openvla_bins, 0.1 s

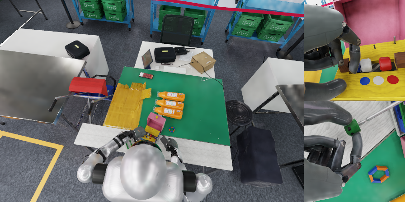R 118 357 1297, -57 6 82, 43 -83 36, 14, tips 22 110 108, 9 126 137, -4 97 79, -24 102 82, -45 98 76. L -66 302 1329, 37 38 85, -87 46 17, 14, tips 6 -110 109, -3 -124 139, -11 -95 78, -31 -98 78, -52 -94 71. Camera 1341, 3 -54 -84

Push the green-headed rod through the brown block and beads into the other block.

126 127 128 128 128 128 0 128 128 128 128 128 128 128 128 128 128 128 128 128 128 128 128 128 128 128 128 128 31 128 128 128 128 128 128 128 128 128 128 128 128 128 128 128
